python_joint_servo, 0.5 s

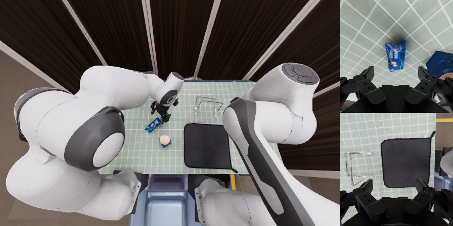R joints 1 -41 -1 -152 -1 113 45, 336 -250 324, 3 -1 -100, -100 -1 -3, 85. L joints -7 19 -17 -126 15 114 -39, 397 112 86, -39 33 -86, -65 -76 0, 85. Camera 121 4 858, 38 4 -92, 10 -99 1
right.servo_j([0.020, -0.723, -0.012, -2.658, -0.019, 1.964, 0.793])
right.gripper.move(0.085)
left.servo_j([-0.117, 0.337, -0.298, -2.204, 0.265, 1.994, -0.678])
left.gripper.move(0.085)

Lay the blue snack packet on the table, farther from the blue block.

left.servo_j([-0.115, 0.402, -0.258, -2.288, 0.300, 2.146, -0.704])
